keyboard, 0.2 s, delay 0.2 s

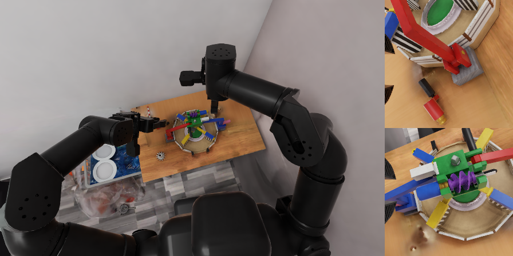R 83 695 315, 5 97 -23, 10 22 97, 24. L -156 789 293, 45 80 39, -88 32 34, 35. Camera 908, -1 95 31, 100 1 0

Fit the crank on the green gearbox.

R> x1 L> a7 f6 w1 e8 j2
